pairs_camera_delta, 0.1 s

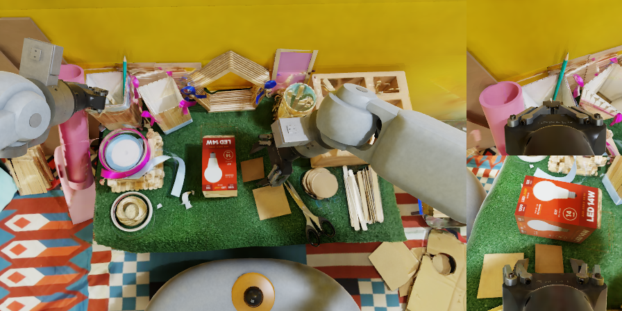R 52 29 780, -44 32 84, -20 -95 25, 72. L -270 -133 712, 8 -25 96, 96 26 -1, 1. Camera 776, 0 -25 -97

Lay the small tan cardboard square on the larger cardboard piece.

R: position x=+0 y=+1 z=+1 rotation rx=+0.0 ry=-0.1 rz=-0.1 grip=+1 | L: position x=-1 y=-1 z=+0 rotation rx=+0.0 ry=-0.1 rz=-0.2 grip=-1
